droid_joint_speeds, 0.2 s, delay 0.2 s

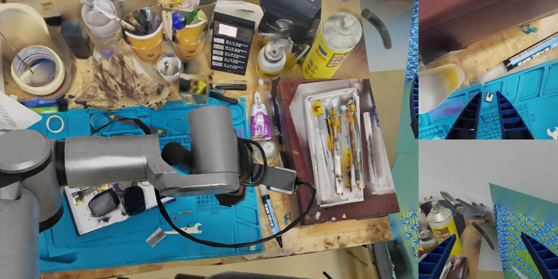R joints 10 -17 -26 -122 112 -46 47, 439 -325 247, 94 25 -24, 26 -97 3, 102. L joints -55 28 -72 -96 -126 -72 -72, 279 -25 14, -2 -22 -98, -100 9 0, 22. Camera 159 28 1027, 19 2 -98, 9 -100 0

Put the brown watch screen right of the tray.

[0.00, 0.00, 0.00, 0.00, 0.00, 0.00, 0.00, 0.00, -0.04, 0.05, 0.04, -0.10, 0.05, -0.07, -0.04, 0.80]
